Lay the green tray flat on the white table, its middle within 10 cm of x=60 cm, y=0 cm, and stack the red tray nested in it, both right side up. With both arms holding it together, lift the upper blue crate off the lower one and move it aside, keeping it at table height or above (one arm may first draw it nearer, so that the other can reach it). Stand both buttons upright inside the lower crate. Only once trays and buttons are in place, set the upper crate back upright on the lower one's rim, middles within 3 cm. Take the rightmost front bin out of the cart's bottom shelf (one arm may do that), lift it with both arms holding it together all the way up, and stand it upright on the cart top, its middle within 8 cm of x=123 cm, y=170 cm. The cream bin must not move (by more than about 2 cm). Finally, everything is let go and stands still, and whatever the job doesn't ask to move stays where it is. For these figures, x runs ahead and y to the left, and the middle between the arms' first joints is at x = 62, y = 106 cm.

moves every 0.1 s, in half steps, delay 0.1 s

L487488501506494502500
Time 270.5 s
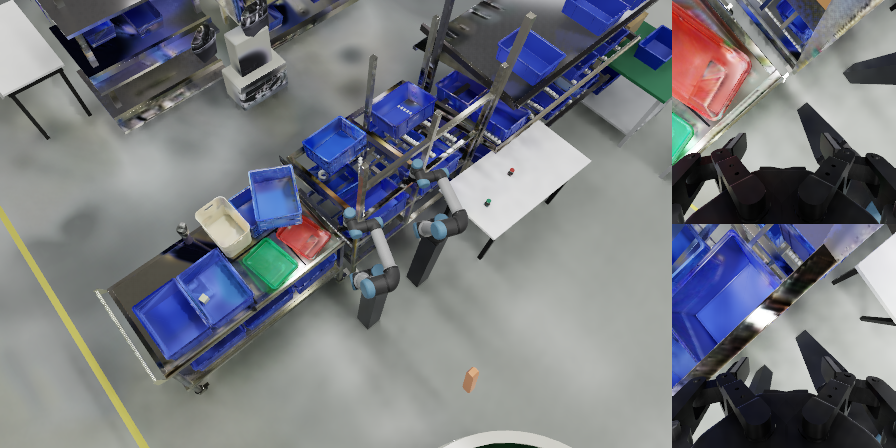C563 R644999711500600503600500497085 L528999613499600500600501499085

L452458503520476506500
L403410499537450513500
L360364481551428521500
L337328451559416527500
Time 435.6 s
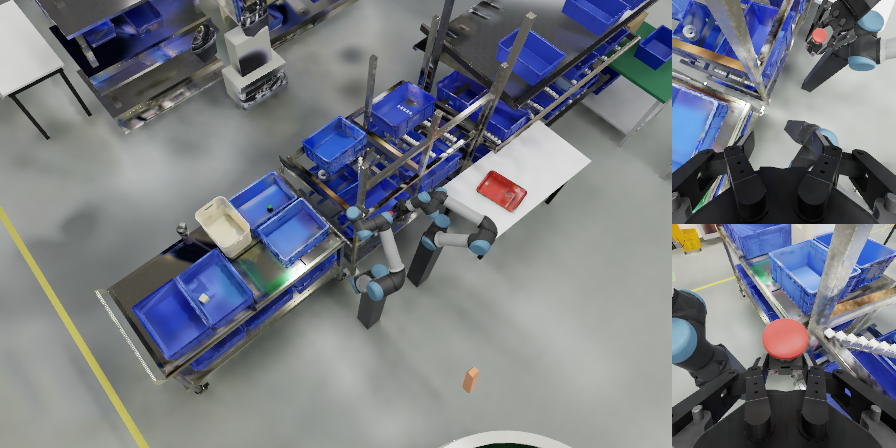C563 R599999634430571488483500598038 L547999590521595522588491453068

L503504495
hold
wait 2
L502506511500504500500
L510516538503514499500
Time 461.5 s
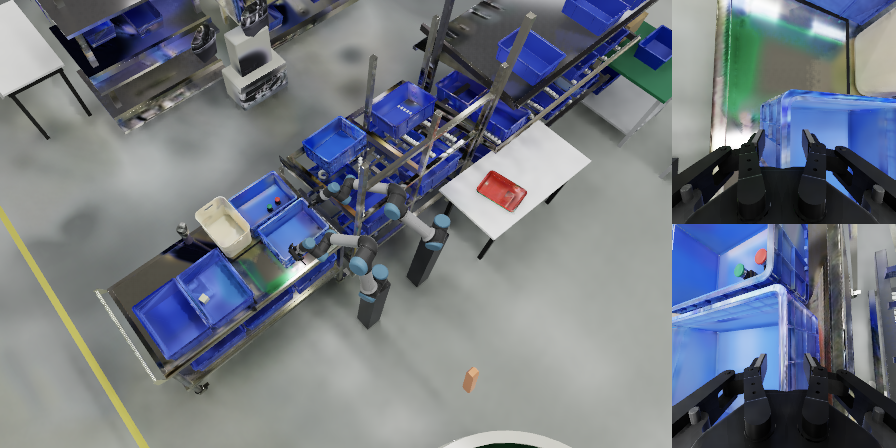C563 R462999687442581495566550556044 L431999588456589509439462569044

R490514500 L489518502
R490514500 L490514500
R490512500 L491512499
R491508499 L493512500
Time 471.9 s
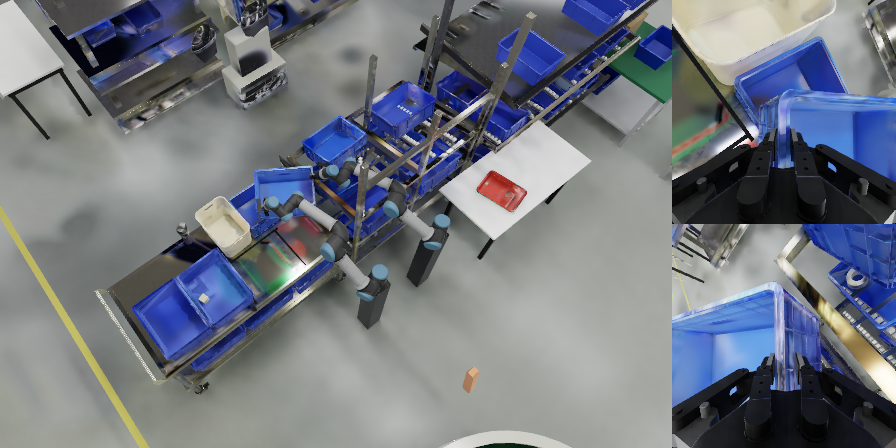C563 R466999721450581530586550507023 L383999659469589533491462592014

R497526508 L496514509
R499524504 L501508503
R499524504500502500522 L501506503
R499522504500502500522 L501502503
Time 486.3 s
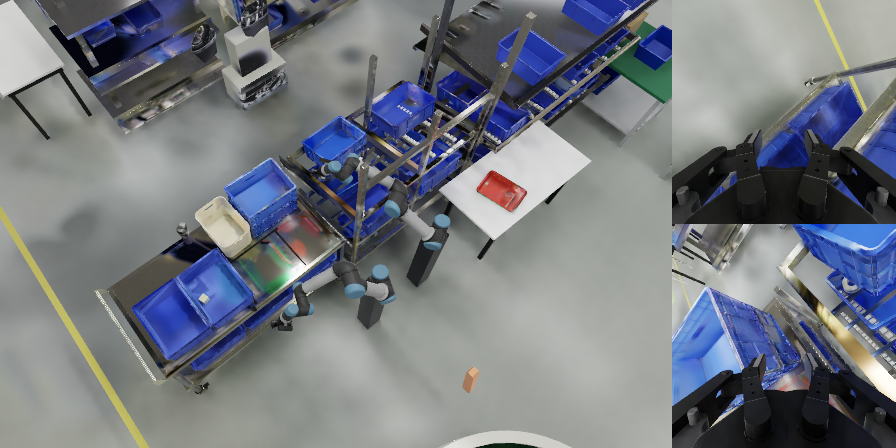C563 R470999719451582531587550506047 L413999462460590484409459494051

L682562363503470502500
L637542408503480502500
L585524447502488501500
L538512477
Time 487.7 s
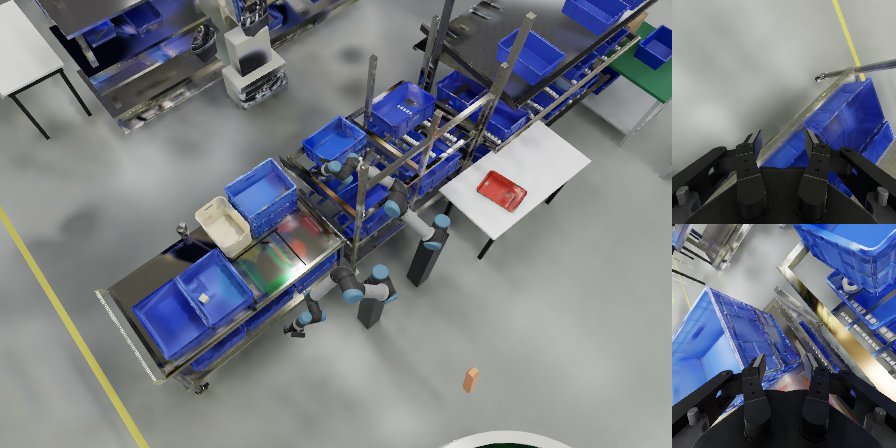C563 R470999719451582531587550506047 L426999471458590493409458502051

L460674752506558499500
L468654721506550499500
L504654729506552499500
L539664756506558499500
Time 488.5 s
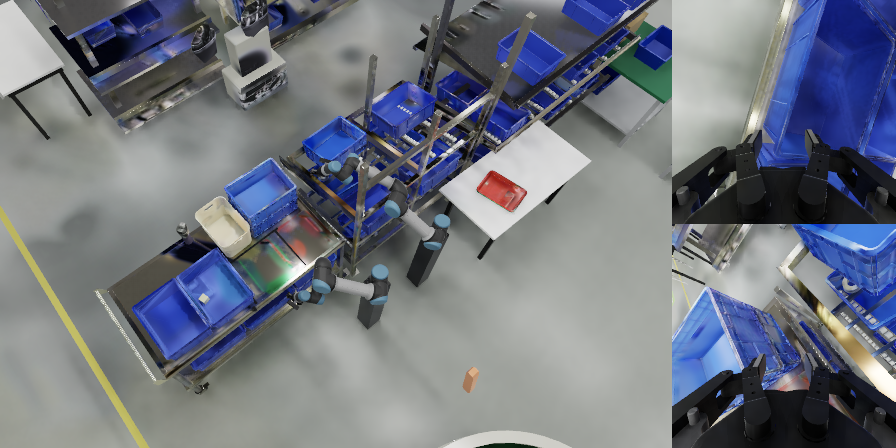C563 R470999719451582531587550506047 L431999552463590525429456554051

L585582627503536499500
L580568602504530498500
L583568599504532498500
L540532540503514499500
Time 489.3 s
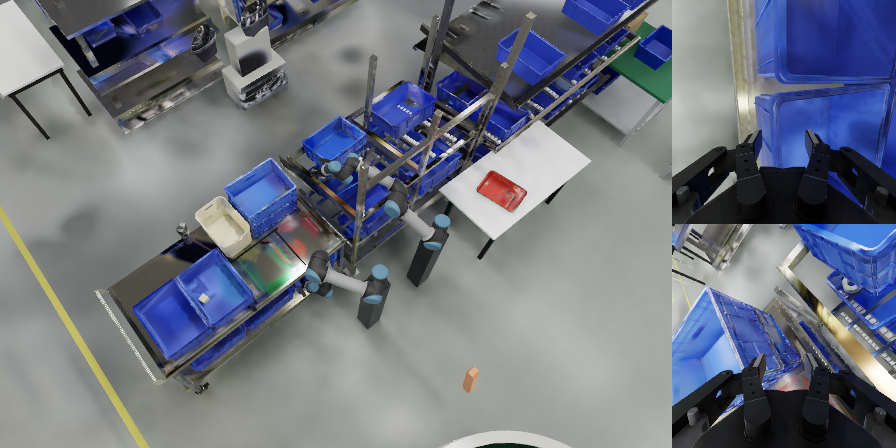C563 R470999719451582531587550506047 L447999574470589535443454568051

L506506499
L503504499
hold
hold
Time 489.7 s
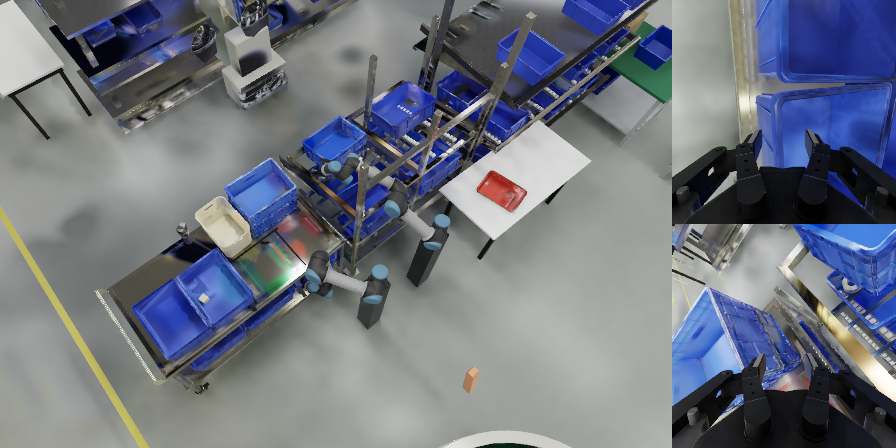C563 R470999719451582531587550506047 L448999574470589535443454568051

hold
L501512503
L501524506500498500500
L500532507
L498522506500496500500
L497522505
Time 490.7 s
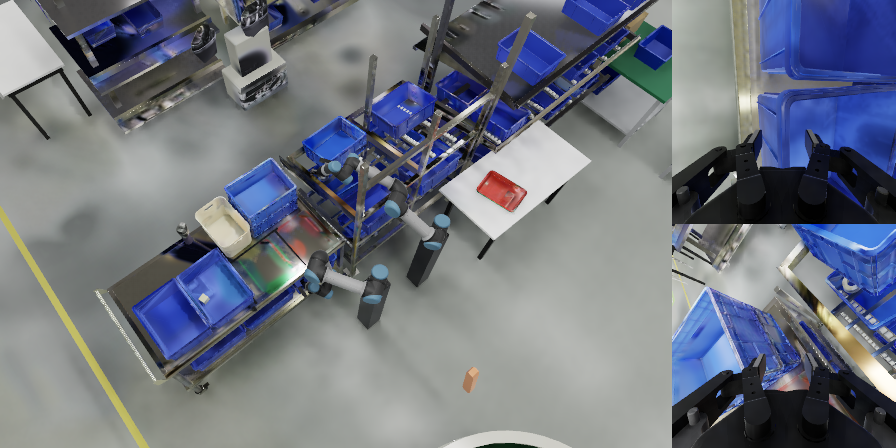C563 R470999719451582531587550506047 L447999576470589535441454566051

L492522509
L489530512
L489528512
L490522510
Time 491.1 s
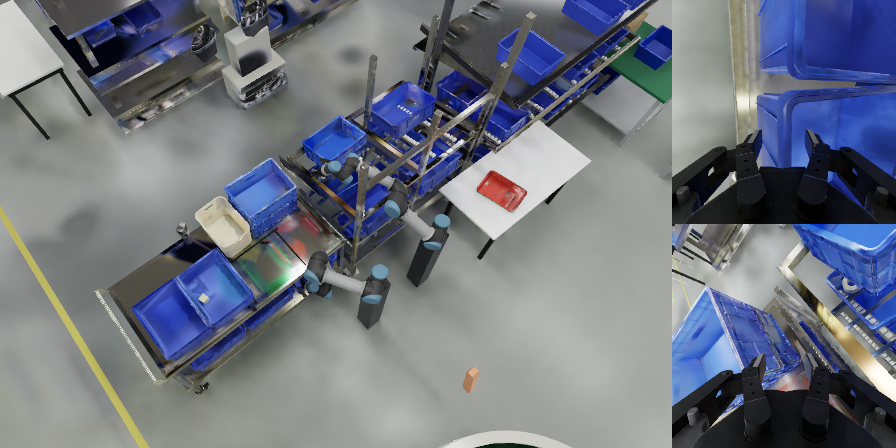C563 R470999719451582531587550506047 L446999578470589535441454566051

L494514505
L498508503
L499504502
hold
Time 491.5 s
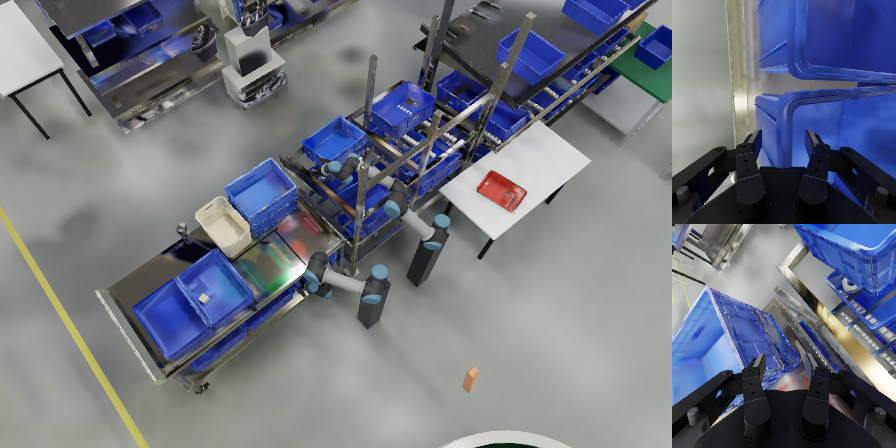C563 R470999719451582531587550506047 L445999579470589535441454566051

L497502501500498500460
L497502501500498500460
L497502501500498500460
L499500502500500500465
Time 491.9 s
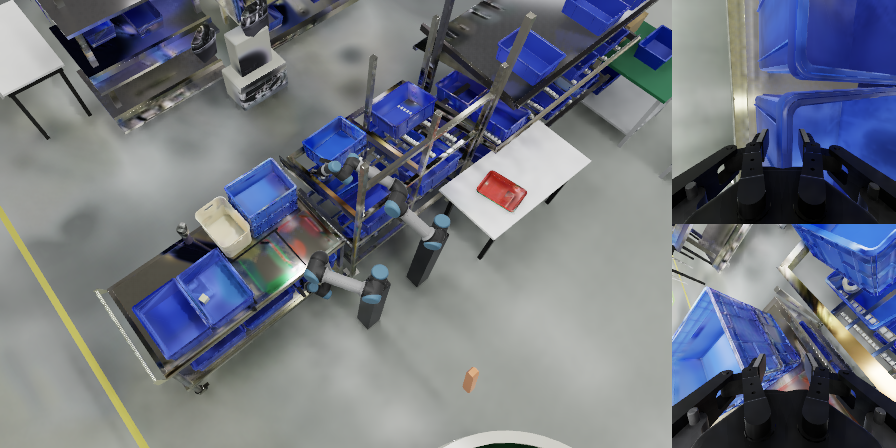C563 R470999719451582531587550506047 L445999579470589534440454566021

L499500502500500500480
L500500500500500500483
L500498500500500500483
L500496500500500500483
L500484500
L497474501
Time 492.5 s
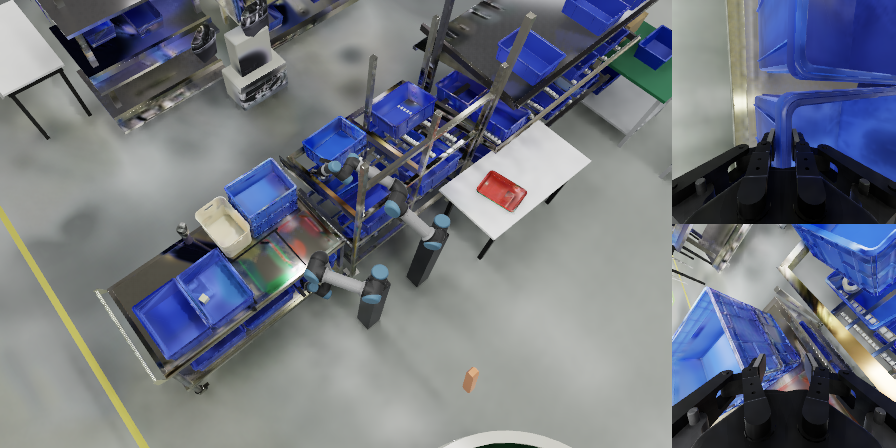C563 R470999719451582531587550506047 L445999579470589534440454566017

L490468500498504499490
L483470500497508498490
L477470501494510498490
L476470500494510498490
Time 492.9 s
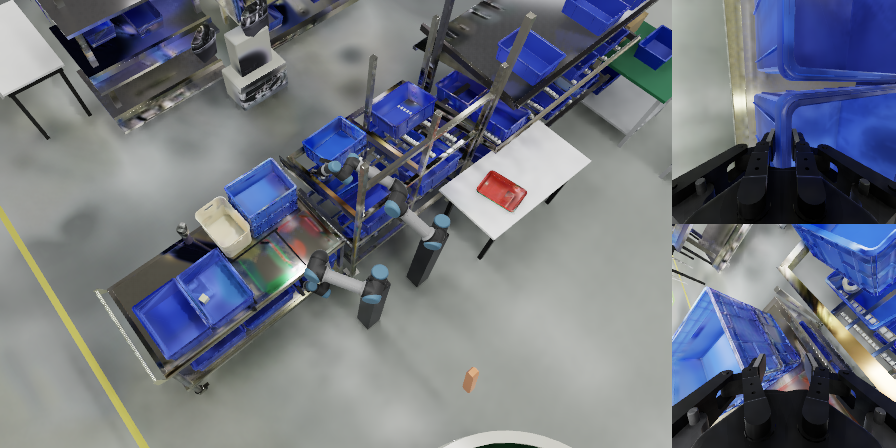C563 R470999719451582531587550506047 L444999579473590534442457569018

L473470501497510498490
L473468501497510498490
L480476501498506499490
L487484501
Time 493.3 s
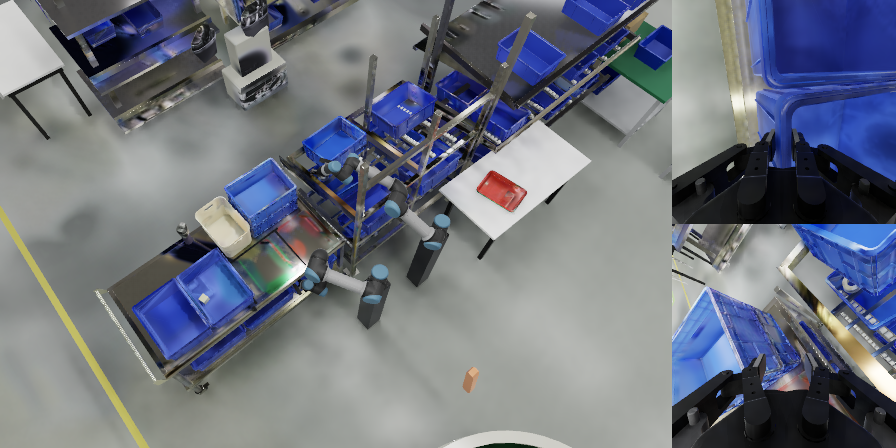C563 R470999719451582531587550506047 L440999579477592532445460574017

L494492501
L493492503
L493492503
L494494501
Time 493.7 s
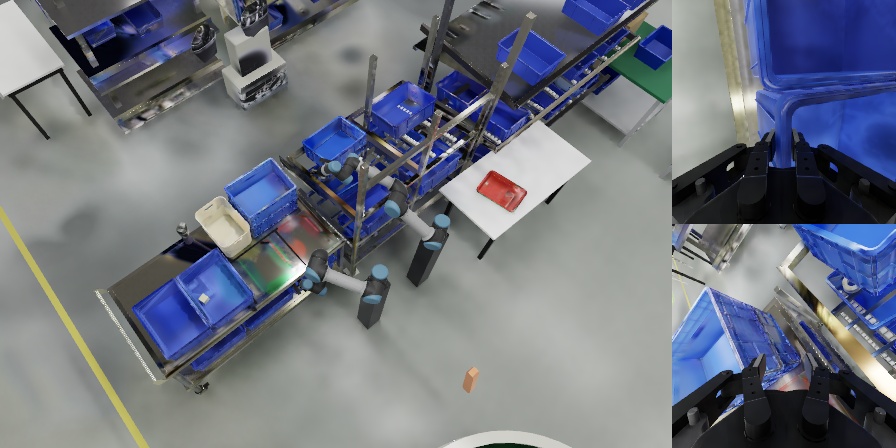C563 R470999719451582531587550506047 L440999579477592532446460574017

L497496501
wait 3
L498500499
L497500498
L495500497
L495500497
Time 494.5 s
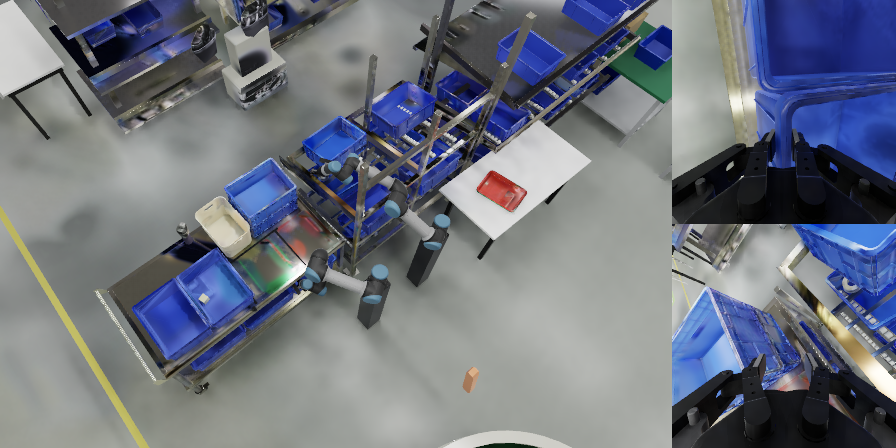C563 R470999719451582531587550506047 L439999579476591533446460574017

L495500497
L497500498
L495500497
L495500497
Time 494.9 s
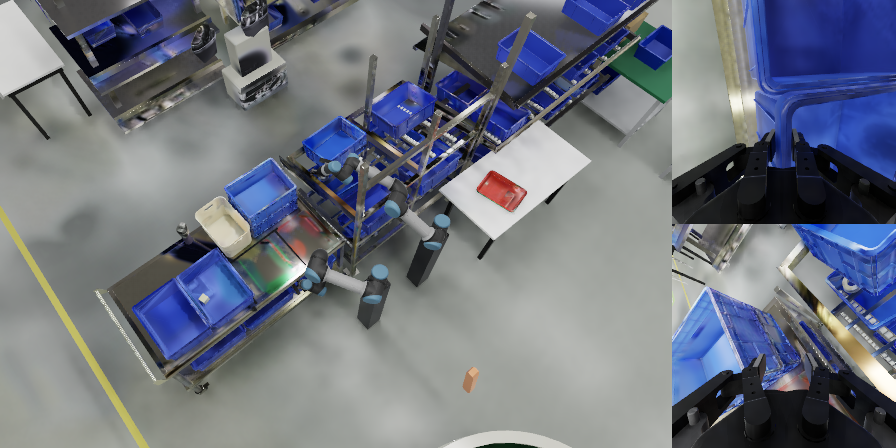C563 R470999719451582531587550506047 L439999578476591533446460574017

L495500497
L495500497
L493500495
L500500500
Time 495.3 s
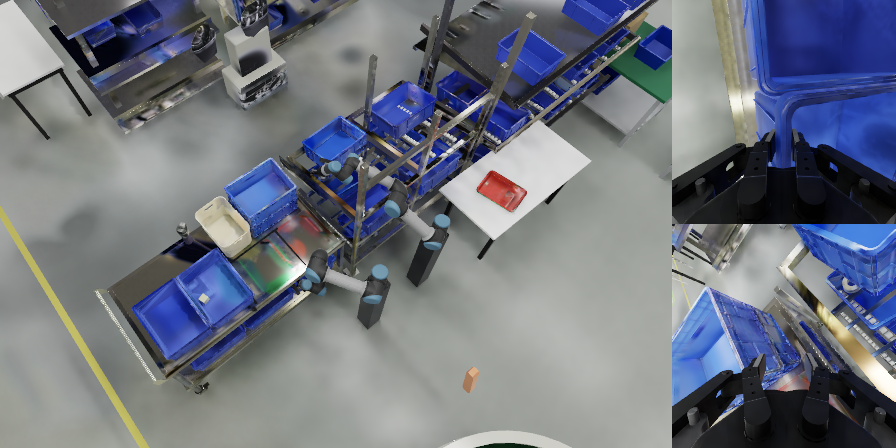C563 R470999719451582531587550506047 L439999578477591533446460574017

hold
hold
hold
hold
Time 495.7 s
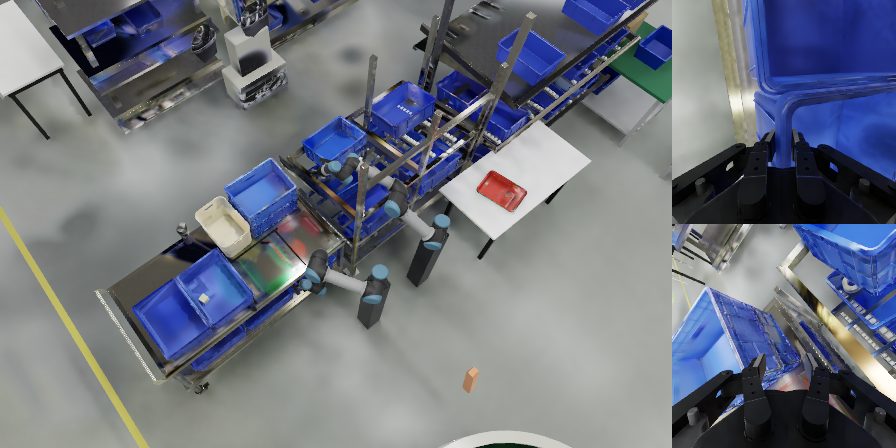C563 R470999719451582531587550506047 L439999578476591533446460574017

hold
L507500490498500499490
L514498483495500497490
L519496476493500495490
L519496476493500495490
L520496475495500497490
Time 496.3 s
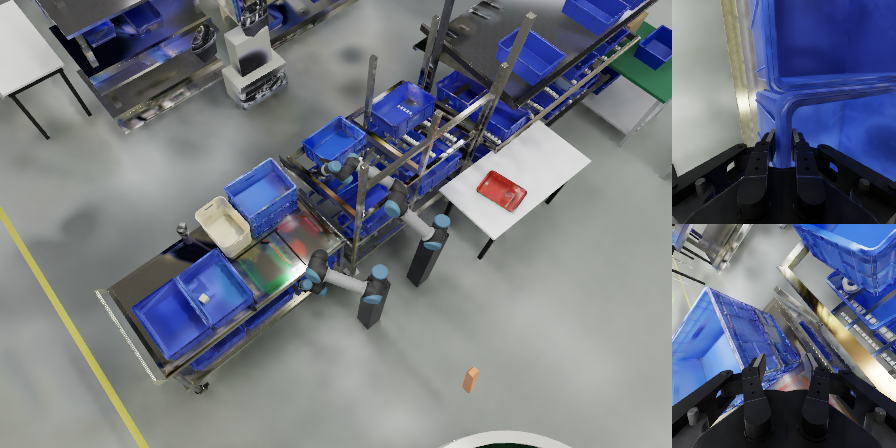C563 R470999719451582531587550506047 L441999575478593530445463575017

L520496475495500497490
L518498474
L517498473
L518498471
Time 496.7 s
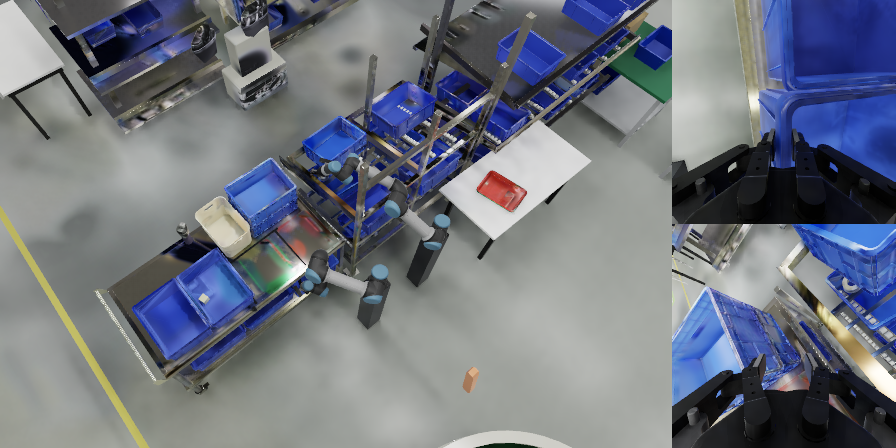C563 R470999719451582531587550506047 L445999571480594528444465576017

L520498470502500501490
L520500470
L520500470502500504490
L520502470
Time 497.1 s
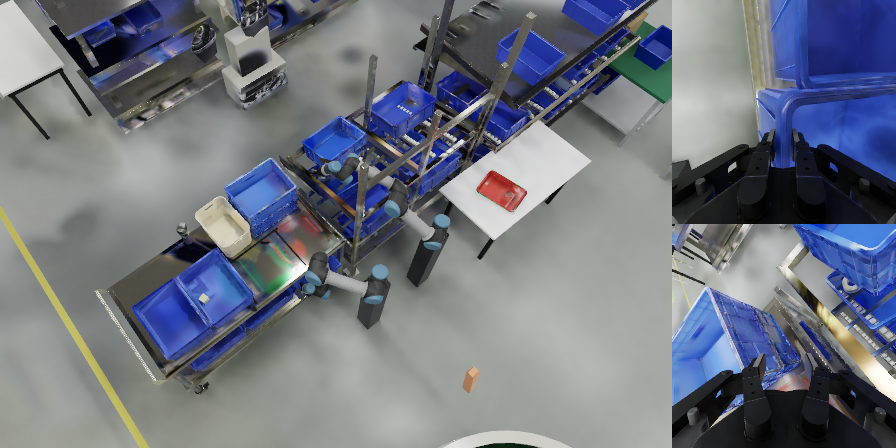C563 R470999719451582531587550506047 L448999566479593529445464575017

L522502469502498504490
L519504472
L520504470
L520506470501498503490
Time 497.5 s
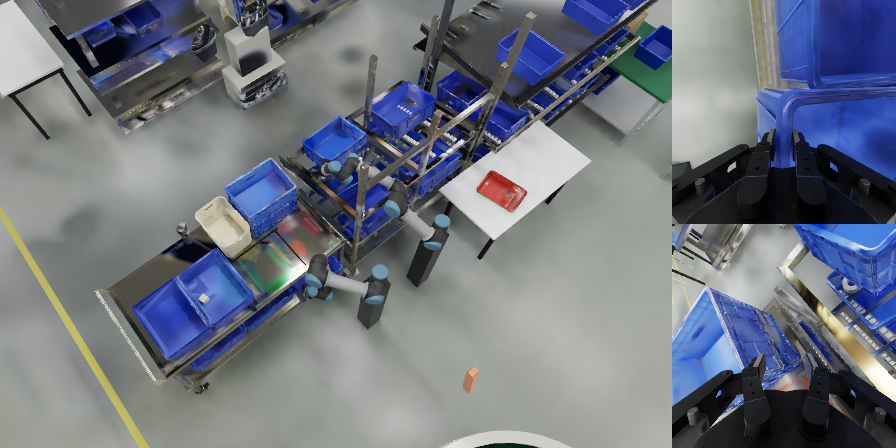C563 R470999719451582531587550506047 L451999562477592531446462575018

L523506467
L522506469499498504490
L523506467
L523506467501500503490
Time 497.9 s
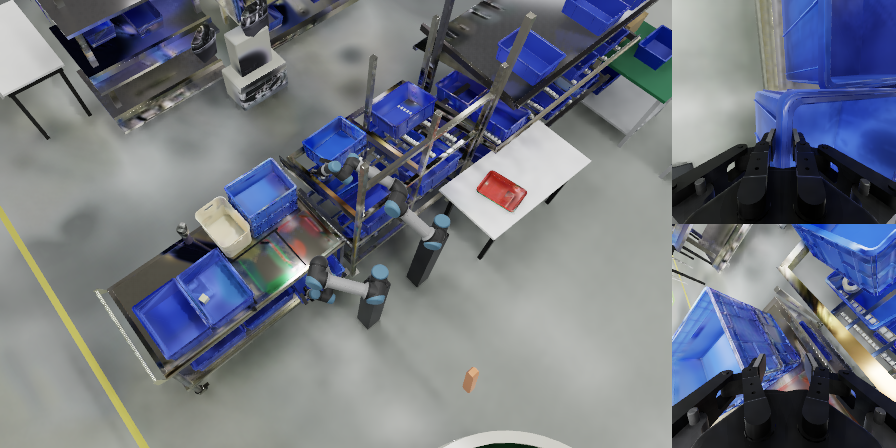C563 R470999719451582531587550506047 L454999558475592531446460574018

L524506468
L525506471502500504490
L521506480
L521506480
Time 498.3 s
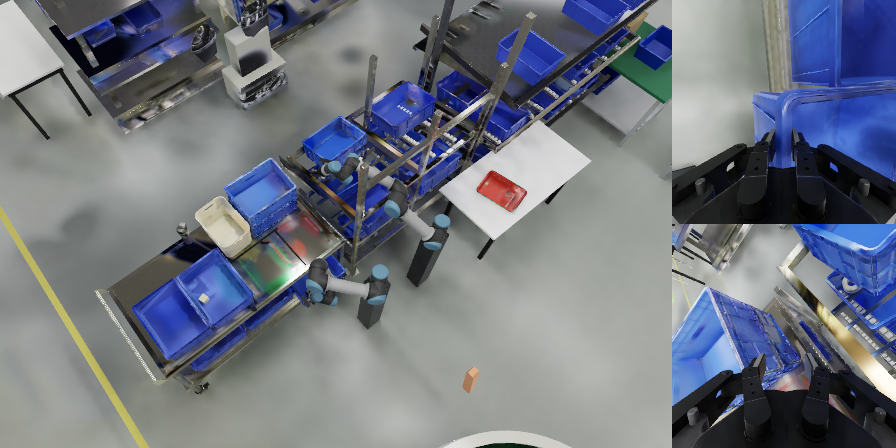C563 R470999719451582531587550506047 L457999553473591532447458574017

L522506479
L527508472
L528508473
L528508473502500501490
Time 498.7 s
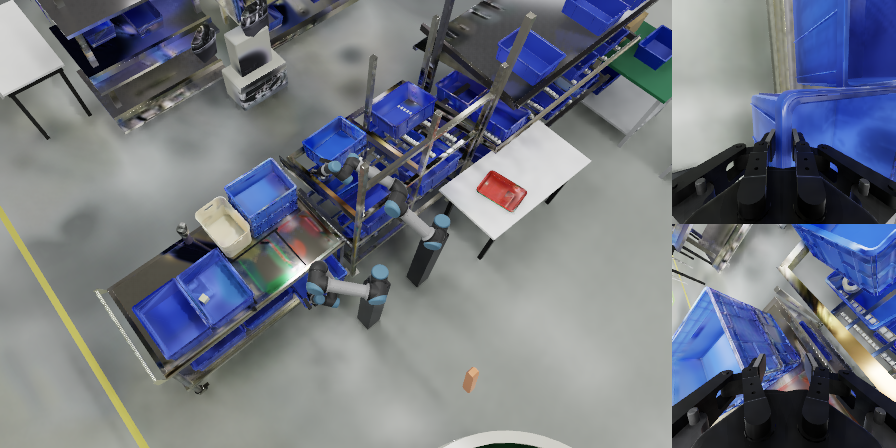C563 R470999719451582531587550506047 L460999548472591532448458574017

L530508474
L531508473
L531508473
L523508482
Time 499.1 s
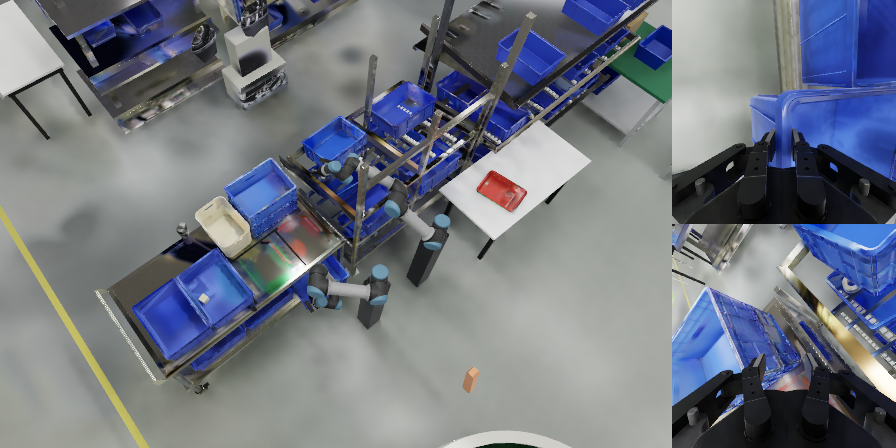C563 R470999719451582531587550506047 L464999543471590532448457574018

L523508484
L525508481501500498490
L530508474
L530508474
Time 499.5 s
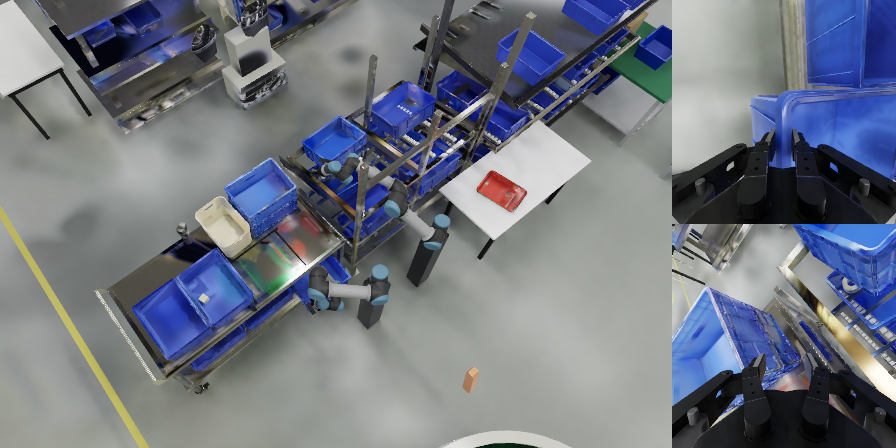C563 R470999719451582531587550506047 L467999540470590532448456573018

L530508474503500499490
L530508474
L530508474
L530508477
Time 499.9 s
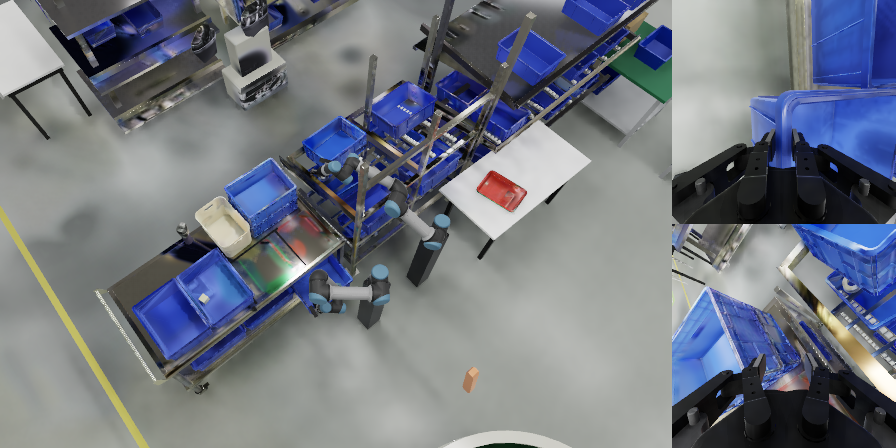C563 R470999719451582531587550506047 L470999535470589533448455573017

L523508484
L523508484
L525508481
L530508474
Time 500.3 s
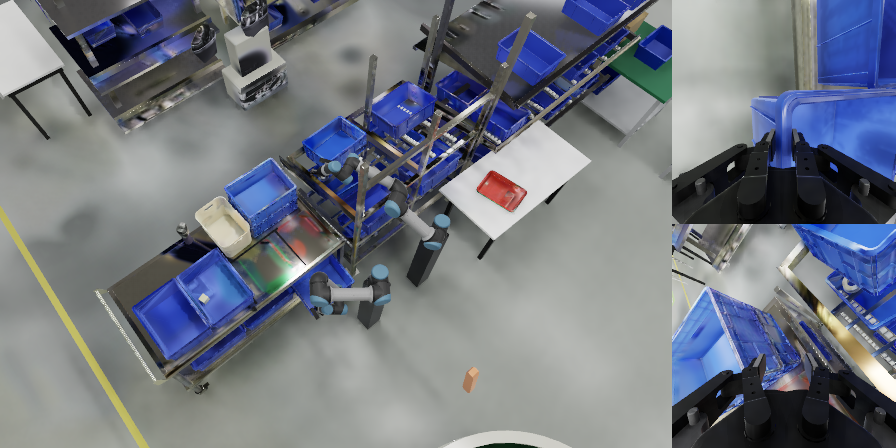C563 R470999719451582531587550506047 L473999531470589533448455573017

L529508476503500499490
L530508477
L530508477
L530508477
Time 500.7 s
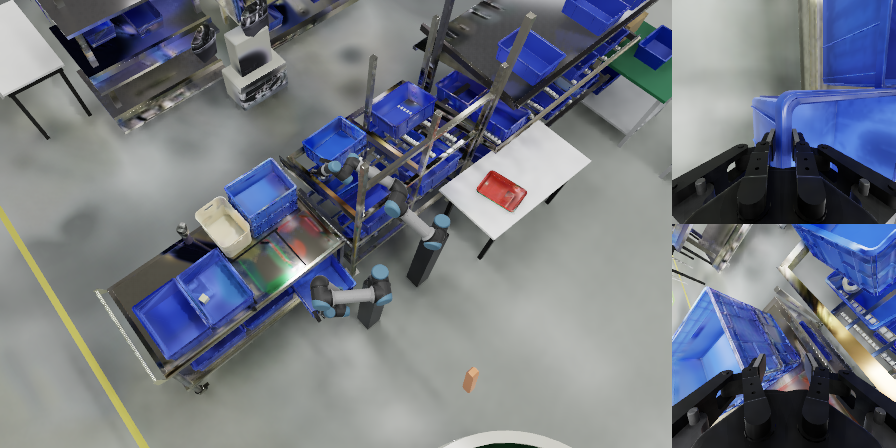C563 R470999719451582531587550506047 L477999526469589534448455573017

L529508479
L524508487
L522508489504500498490
L521508488
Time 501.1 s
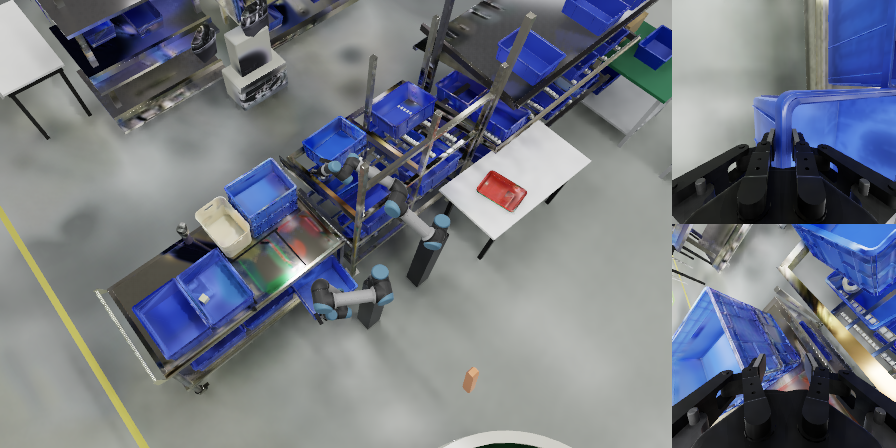C563 R470999719451582531587550506047 L480999523469589534448454572017

L523510484
L522508486
L521508488504500498490
L518508488
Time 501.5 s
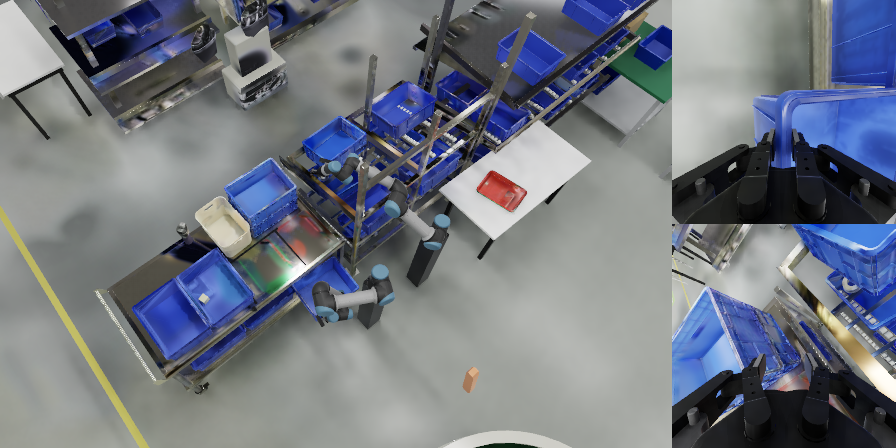C563 R470999719451582531587550506047 L482999519469588535448453572017

L516508491
L515506493
L515506493
L515506493
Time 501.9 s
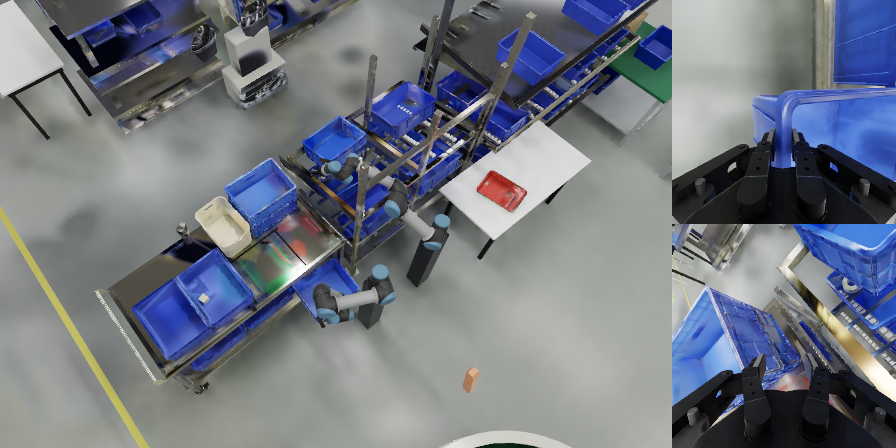C563 R470999719451582531587550506047 L484999517469588536448453571017

L515506496
L514506497
L514506497
L512506496
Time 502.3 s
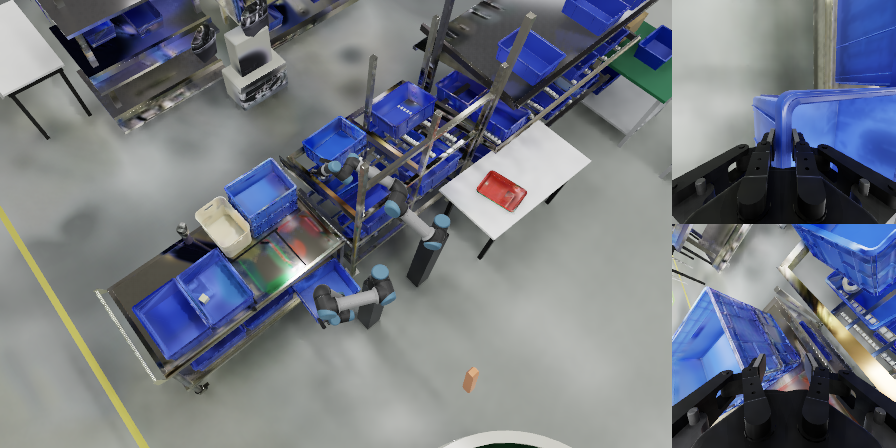C563 R470999719451582531587550506047 L485999516469588536448453571017

L511506498503500499490
L512506501
L512506501
L510506500
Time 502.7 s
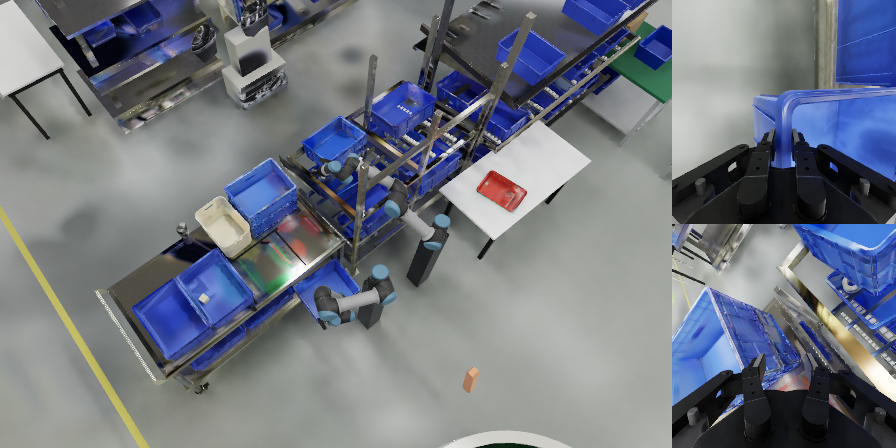C563 R470999719451582531587550506047 L485999515469588537448452571017

L510506500
L510506500
L512504501
L513506499
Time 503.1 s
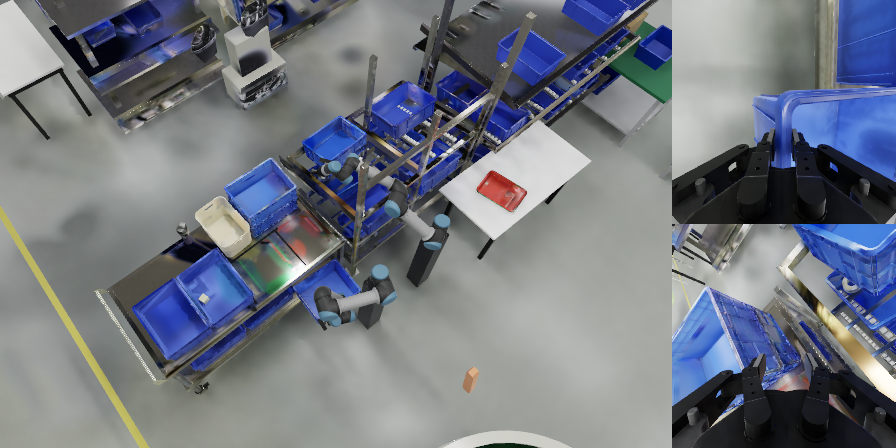C563 R470999719451582531587550506047 L486999514469588537448452571017

L512506501
L510506500
L510504500502500497490
L510504500
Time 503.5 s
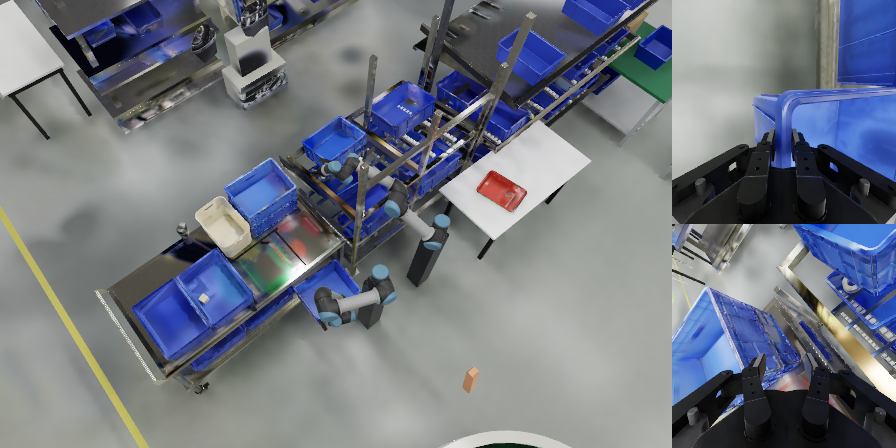C563 R470999719451582531587550506047 L487999513469588537448452571017

L508504503
L505502503
L505502503
L503502502
L503502502
L503502502
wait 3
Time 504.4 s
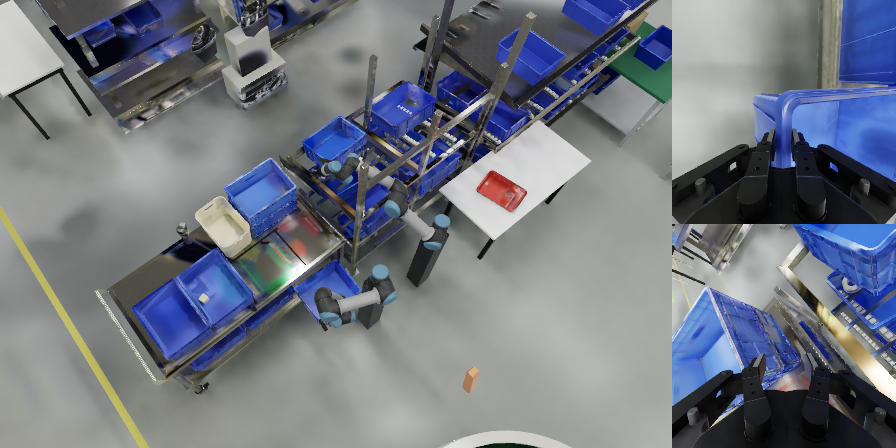C563 R470999719451582531587550506047 L488999514470588537448452570017

hold
R502500501
R507502505504498501500
R514502512508498498500
R524500522514498497500
R534500528515498496500
R546502532519498496500
